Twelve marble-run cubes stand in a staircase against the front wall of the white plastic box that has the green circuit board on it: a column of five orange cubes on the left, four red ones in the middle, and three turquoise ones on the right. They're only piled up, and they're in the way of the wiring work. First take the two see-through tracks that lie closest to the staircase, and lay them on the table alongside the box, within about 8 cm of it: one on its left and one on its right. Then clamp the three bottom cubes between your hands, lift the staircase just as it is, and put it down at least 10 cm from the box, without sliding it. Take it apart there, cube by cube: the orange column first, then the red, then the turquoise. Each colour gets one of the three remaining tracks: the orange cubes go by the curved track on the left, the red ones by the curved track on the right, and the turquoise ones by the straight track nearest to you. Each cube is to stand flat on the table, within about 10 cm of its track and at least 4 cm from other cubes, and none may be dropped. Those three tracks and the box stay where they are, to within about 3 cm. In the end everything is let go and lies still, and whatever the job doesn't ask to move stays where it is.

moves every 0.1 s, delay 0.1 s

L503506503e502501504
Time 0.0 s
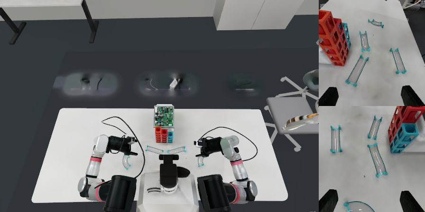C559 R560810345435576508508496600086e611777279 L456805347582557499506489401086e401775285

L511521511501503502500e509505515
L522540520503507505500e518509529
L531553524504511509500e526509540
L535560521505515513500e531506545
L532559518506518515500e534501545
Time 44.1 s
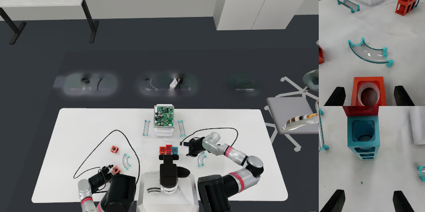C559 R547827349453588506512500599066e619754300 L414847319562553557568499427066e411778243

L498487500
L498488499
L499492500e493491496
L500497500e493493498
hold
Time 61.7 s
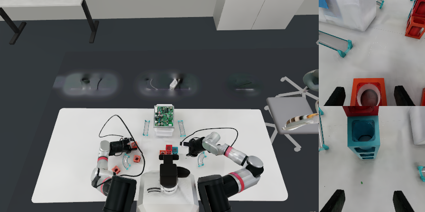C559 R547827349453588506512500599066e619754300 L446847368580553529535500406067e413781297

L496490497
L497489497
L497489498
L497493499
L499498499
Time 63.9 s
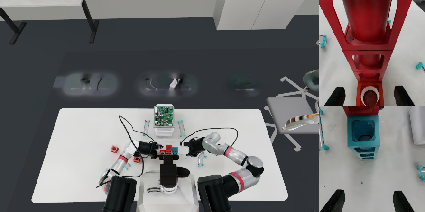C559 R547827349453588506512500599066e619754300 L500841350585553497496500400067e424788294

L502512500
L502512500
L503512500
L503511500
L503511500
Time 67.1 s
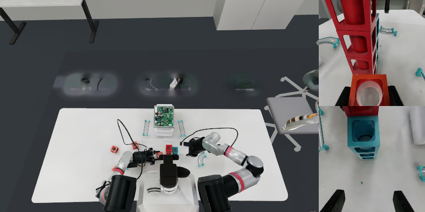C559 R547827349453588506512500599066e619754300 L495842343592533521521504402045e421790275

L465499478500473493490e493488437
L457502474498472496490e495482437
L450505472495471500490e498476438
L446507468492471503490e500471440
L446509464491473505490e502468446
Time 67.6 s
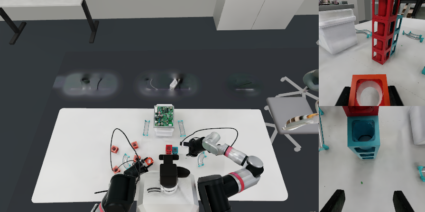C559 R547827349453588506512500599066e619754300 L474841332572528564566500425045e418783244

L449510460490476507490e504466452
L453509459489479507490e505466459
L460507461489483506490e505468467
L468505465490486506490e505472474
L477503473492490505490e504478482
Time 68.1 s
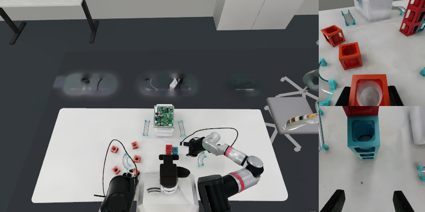C559 R547827349453588506512500599066e619754300 L450846313539547579590499456045e420767223

L487502483495495502490e503487490
L495501494e501495496
hold
hold
hold
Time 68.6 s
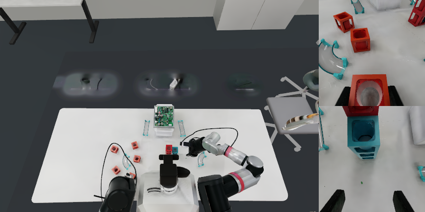C559 R547827349453588506512500599066e619754300 L445846307532553578593500462045e421762219

hold
L500504500
L500508500
L500510500
L501509500
L501508500
L501507500
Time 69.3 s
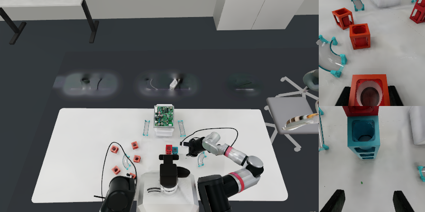C559 R547827349453588506512500599066e619754300 L445850307532553579593500462045e422765220

L500504500500500500523
L500501500500500500523
L500501499500500501516
L500501499
L499495499
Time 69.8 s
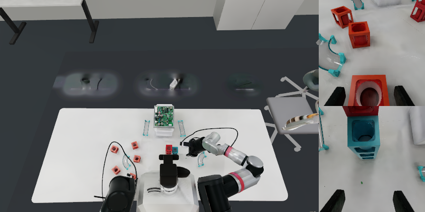C559 R547827349453588506512500599066e619754300 L445851308532553579593500462066e422765220

L499490498
L499488497
L498488497
L498488497
L498488497
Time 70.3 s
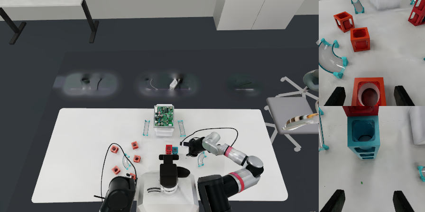C559 R547827349453588506512500599066e619754300 L445846307532553579593500462066e421761218

L499488497
L499487498
L499487498
L499487499
L499488499
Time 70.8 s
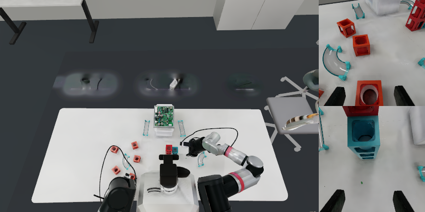C559 R547827349453588506512500599066e619754300 L444839306532553579593500462066e420756216

L499488499
L499487499
L499487499
L499487499
L499488499
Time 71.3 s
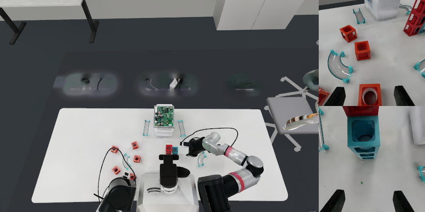C559 R547827349453588506512500599066e619754300 L444833306532553579593500462066e418751215

L500493500
L500498500
hold
hold
R479491502499498501500e492507509
R436467504499495505500e473519528
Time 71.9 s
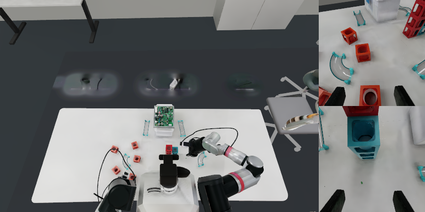C559 R546826349453588505512501599066e617755302 L444830306532553579593500462066e418749214

R406445503501493507500e457524542
R423449500503493505500e461516536
R465475499503496503500e481506516
R493495500
hold
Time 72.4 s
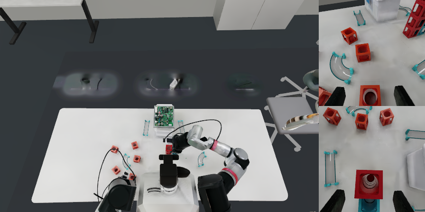C559 R517809349447585502504500600066e604762315 L444830306532553579593500462066e417749214

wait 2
R498504500
R496508500
R495511499
R495511499
R495511499
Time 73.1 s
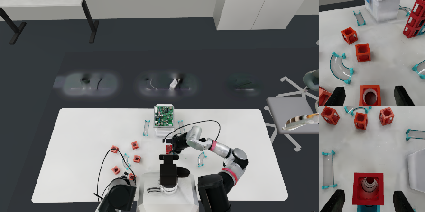C559 R515812349447585502504500600066e603764315 L444830306532553579593500462066e417749214

R495511499
R495511500
R495510500
R496509499500501500492
R496508499500501500492
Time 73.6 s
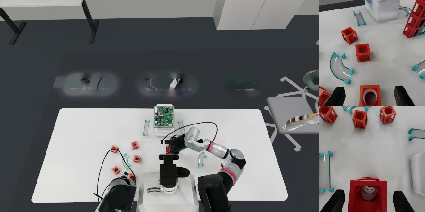C559 R513817350447585503505500600065e601766314 L444830306532553579593500462066e417749214

R497505499499500500469
R499502500499500500473
R500500500500500500485
R500500499500500500488
R504497499500500500488
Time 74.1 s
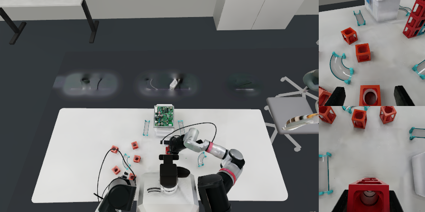C559 R512819349447585503505500600045e600767314 L444830306532553579593500462066e417749214

R508494500500500499488
R510493500
R510492500
R511493499
R511493499
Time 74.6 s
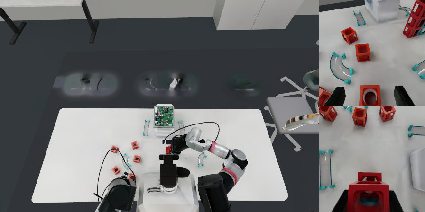C559 R516816349448585503505500600045e603765313 L444830306532553579593500462066e417749214

R510493499
R510493500
R510493500
R511493499
R511493499
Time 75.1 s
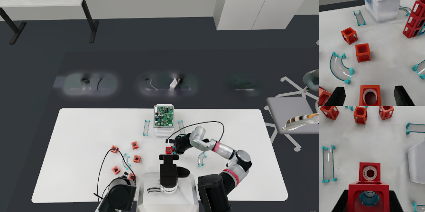C559 R522812349448585503505500600045e607762311 L444830306532553579593500462066e417749214

R511493500
R510493500
R510493499
R506495499
R502498500
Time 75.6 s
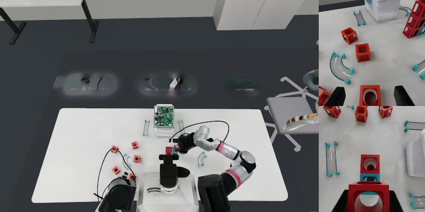C559 R527809349448585503505500600045e611758309 L444830306532553579593500462066e417749214

hold
hold
R501500501500500501490e501502498
R504503504501500502490e501508493
R509508508501502504490e500516486
R516512512501504505490e500523478
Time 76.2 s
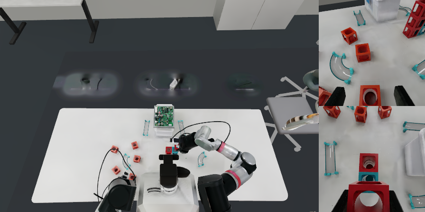C559 R528809350446584504505499600045e611761306 L444830306532553579593500462066e417749214

R525518513501506505490e500527471
R537524512501508505490e500528463
R549531507501511504490e500527455
R561537499500513502490e499524449
R571541487498514500490e497520446
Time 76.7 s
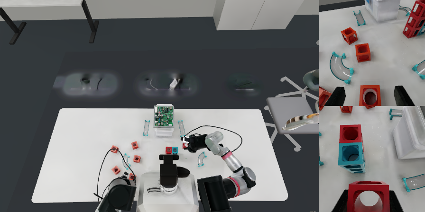C559 R547821355440579514517496598045e611773289 L444830306532553579593500462066e417749214

R577542476497515498490e495515444
R578541465496515496490e494509446
R573536458496514496490e494504450
R562529456496512496490e494500458
R548521461496509496490e495498468
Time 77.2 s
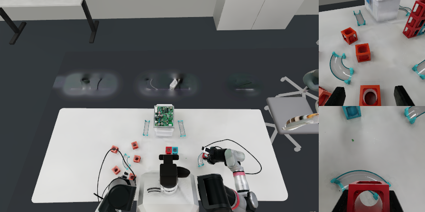C559 R584841340449583524540499592045e609779264 L444830306532553579593500462066e417749214

R528512475497506497490e497498482
R511504490499503499490e498499493
R502501498
hold
hold
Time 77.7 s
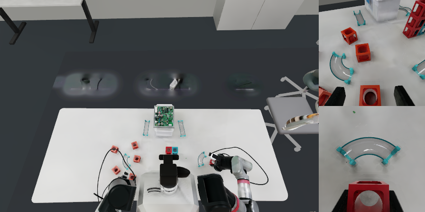C559 R594845331453585524546500589045e607779255 L444830306532553579593500462066e417749214

hold
R500505500
R501510500
R500511500e505496504
R499511500e507495504
R500510499
R500509499
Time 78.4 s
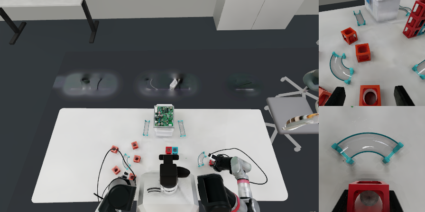C559 R594850331453585525546500589045e608778256 L444830306532553579593500462066e417749214

R500507501
R499507500
R499504501500500500523
R499501501500500500523e505496502
R500500500500500500516e506495502
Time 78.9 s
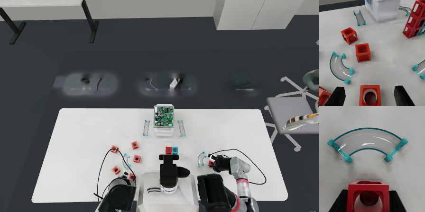C559 R594852331453585525546500589058e608779257 L444830306532553579593500462066e417749214

hold
R500495499
R501490500
R502487500
R501487499
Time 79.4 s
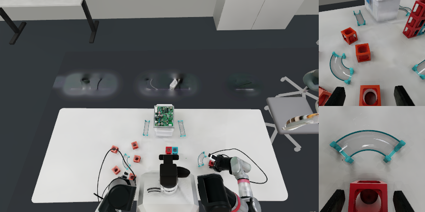C559 R595850331453585525546500589067e610777257 L444830306532553579593500462066e417749214

R501487499
R501486499
R501486500e510488498
R501487500e511487499
R501488499
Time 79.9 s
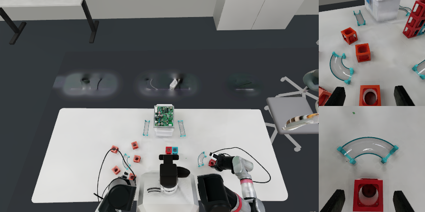C559 R595843331453585525547500589067e613773255 L444830306532553579593500462066e417749214

R500487499
R500486500
R500486500
R500487500
R500487499e509487500
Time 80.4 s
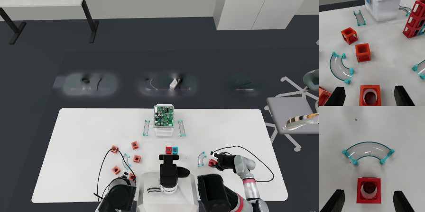C559 R595837331453585525546500589067e615769254 L444830306532553579593500462066e417749214

R499492499e507489500
R499498499
hold
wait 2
R496500501e501500503
R487501505499499502500e500504508
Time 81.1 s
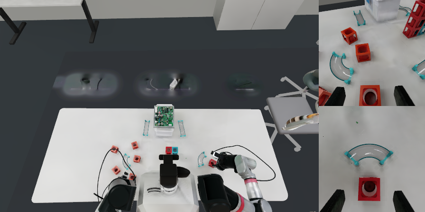C559 R595834331453585525546500589067e617767254 L444830306532553579593500462066e417749214

R475501511498497504500e498510515
R463500516497496505500e496514523
R452498519497495506500e494516529
R442495521497493507500e492517535
R435492522496492506500e489517541
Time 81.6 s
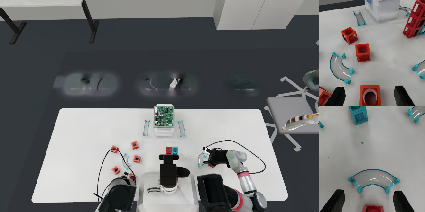C559 R577834338445581517541509591067e615772264 L444830306532553579593500462066e417749214

R431488521496490504500e486515547
R428484518496489503500e484512551
R429481514496488500500e482507554
R433479510498487497500e479502555
R438478507499487495500e477496555
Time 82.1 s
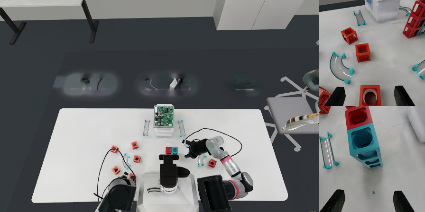C559 R542827346440580500524519595067e607777289 L444830306532553579593500462066e417749214

R445479504500488492500e476490554
R453479502502489489500e475485551
R461481501504490488500e474481547
R468483501506491488500e475479541
R476485502507493487500e476477536
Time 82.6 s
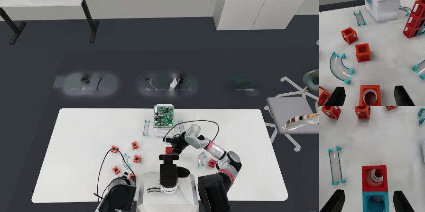C559 R517816348455589491510515598067e595771315 L444830306532553579593500462066e417749214

R482486503507495488500e478476531
R487489504507496489500e481478525
R491491504507497491500e485481519
R495493503506498494500e489486513
R498496502504499496500e494492507
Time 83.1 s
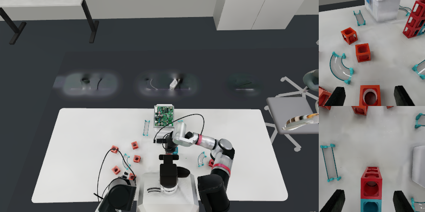C559 R509811349473596499505502600067e586761328 L444830306532553579593500462066e417749214

Re497497503
hold
hold
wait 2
R500505500
R501510500
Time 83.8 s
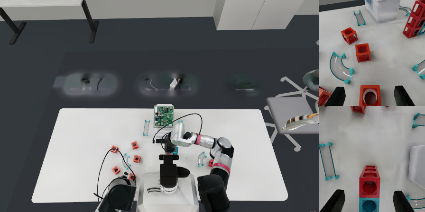C559 R509810350476597502504499600067e584759330 L444830306532553579593500462066e417749214

R502514499e505492502
R503514500e506487504
R505513501
R504512501
R503513501
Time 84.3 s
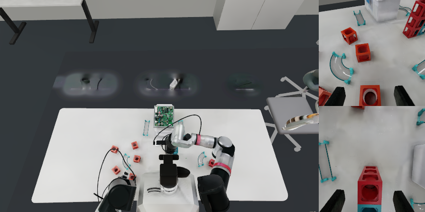C559 R510816349476597502504499600067e586757330 L444830306532553579593500462066e417749214

R503514500e503490503
R503514499e503488504
R505512502
R503513501
R503514500
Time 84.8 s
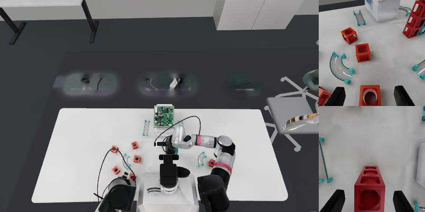C559 R511823349476597502504499600067e587755330 L444830306532553579593500462066e417749214

R503513500
R502512500e500498501
R501511500499501500491e500497502
R503509501499501500491
R501505501500501500469
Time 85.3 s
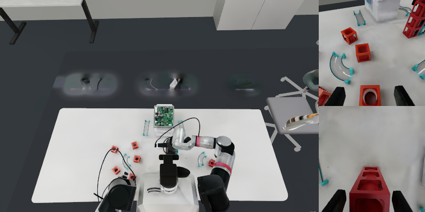C559 R512829349476597501504500600061e587756330 L444830306532553579593500462066e417749214

R501502500500500500473
R500500500500500500486
R500500500500500500488
R497496500500500500488
R494491501500500500488
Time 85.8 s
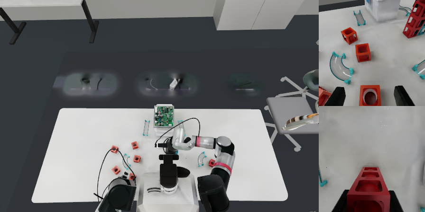C559 R512830349476597501505500600045e587756330 L444830306532553579593500462066e417749214

R492488503
R493487505
R496489508
R497490510
R499491511e497487506
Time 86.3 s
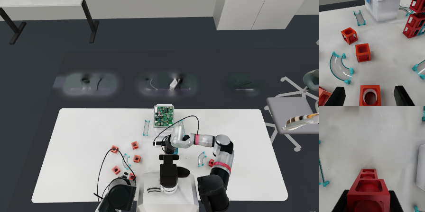C559 R509824351476597501504500600045e585754332 L444830306532553579593500462066e417749214

R499491512e497487506
R502492514
R501493513
R500492513
R500492512
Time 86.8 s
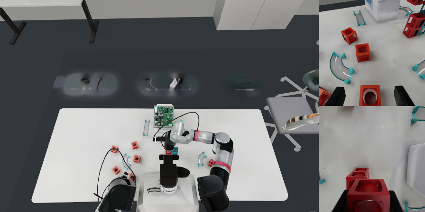C559 R509820357476597501504500600045e583750334 L444830306532553579593500462066e417749214

R500491512
R500491512
R499492512e496489504
R500492512e496488505
R501495508
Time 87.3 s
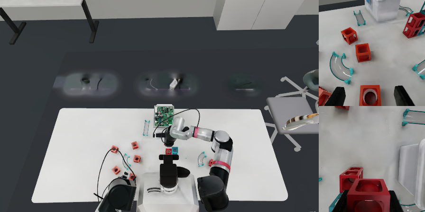C559 R509816363476597501504500600045e582747335 L444830306532553579593500462066e417749214

R501498503
hold
hold
R505504504499501501490e503503498
R520515511498503502490e513510493
R543530520498507503490e526518485
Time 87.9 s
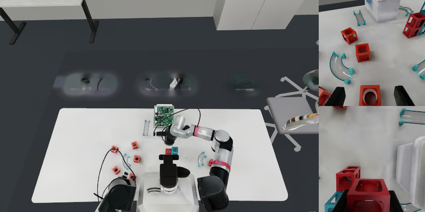C559 R511817365475597501505500600045e583747334 L444830306532553579593500462066e417749214

R566542523498510504490e535523477
R586550519499511502490e540523470
R598553511500511499490e538520467
R597548502500510497490e533515468
R584537495500508496490e525510473
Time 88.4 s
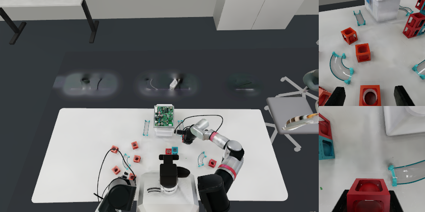C559 R550840374473596504519501598045e599756322 L444830306532553579593500462066e417749214

R554522494500505496490e515505483
R521508497e506502493
R504501501
hold
hold
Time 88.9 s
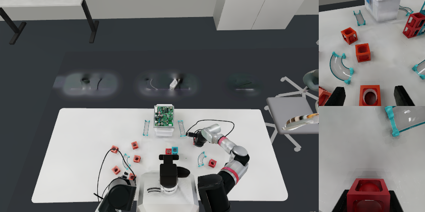C559 R569847372477597506525500597045e605759316 L444830306532553579593500462066e417749214

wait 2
R500504500
R500509500
R500510500
R500509499
R500507500
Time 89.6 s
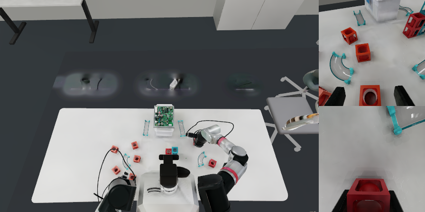C559 R569850373477597506525500597045e604760316 L444830306532553579593500462066e417749214

R500507500
R500504500500500500523
R500502499500500500523
R501501499500500500516
hold
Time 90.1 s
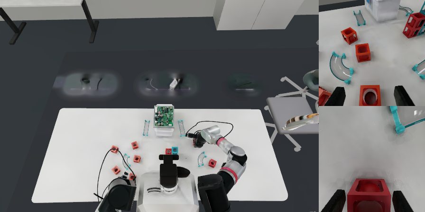C559 R569852373477597506525500597065e603761316 L444830306532553579593500462066e417749214

R501495500
R501490500
R500488500
R499487500
R500487500
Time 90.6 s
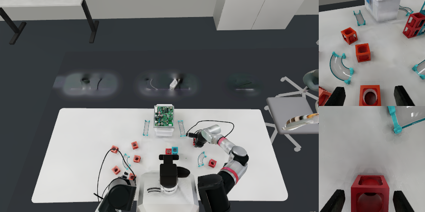C559 R569849372477597506525500597066e605759316 L444830306532553579593500462066e417749214

R500487501
R500487501
R500486500
R500491500
R499497501
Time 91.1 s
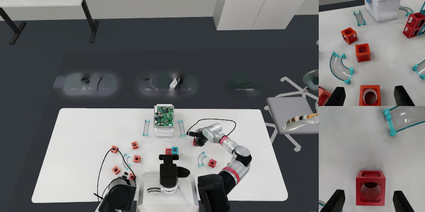C559 R570843372477597506525500597066e607756315 L444830306532553579593500462066e417749214

hold
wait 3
R490497501499499501500e497500503
R465488502498497502500e488499512
R436476502498495502500e477496523
R417466500498491500500e467491531
